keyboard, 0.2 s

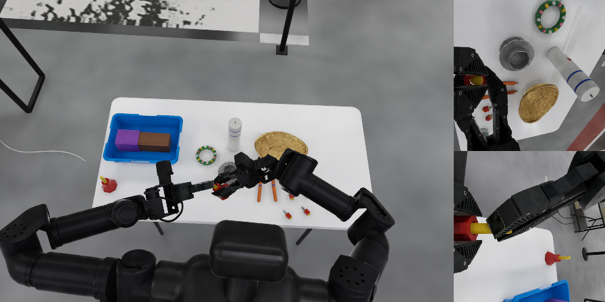R -27 1112 386, -78 61 -15, -7 15 99, 33. L -50 1071 388, 62 67 42, 77 -63 -12, 14. Camera 1298, 1 90 44, 100 -1 0

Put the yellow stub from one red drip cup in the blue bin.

R> f1 x15 L> x14
